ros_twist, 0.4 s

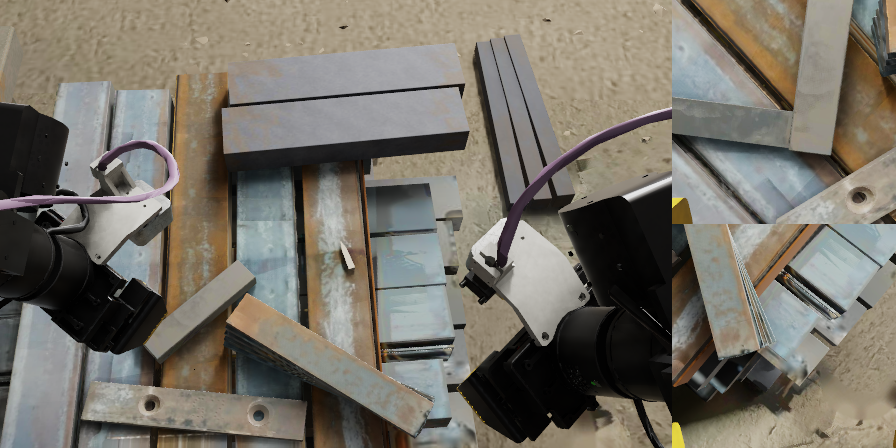R 244 -127 206, 34 33 -88, 71 -71 1, 72. L 320 217 138, 27 -19 -94, -60 -80 -1, 72. Camera 48 9 735, 50 1 -86, 1 -100 0

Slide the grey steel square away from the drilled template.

right_twist: {linear: {x: 0.002, y: 0.092, z: -0.086}, angular: {x: -0.03, y: 0.03, z: 0.35}}
right_gripper: {position: 0.072}
left_twist: {linear: {x: 0.012, y: -0.028, z: -0.087}, angular: {x: 0.12, y: 0.15, z: -0.16}}
left_gripper: {position: 0.073}
